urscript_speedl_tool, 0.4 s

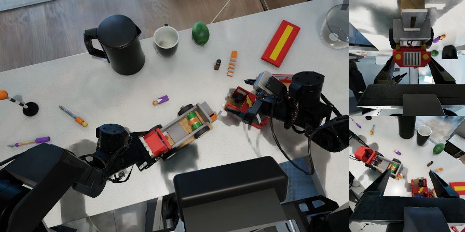R 178 601 220, -67 57 48, 58 0 81, 94. L -62 711 106, 59 71 39, -55 -1 83, 75. Camera 816, 0 96 27, 100 0 0

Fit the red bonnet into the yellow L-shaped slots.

speedl(in_tool([0.000, 0.000, 0.000, 0.00, 0.00, 0.00]), a=5) # right
rq_move(17) # right
speedl(in_tool([0.008, -0.001, 0.013, 0.00, 0.00, 0.00]), a=5) # left
rq_move(168) # left
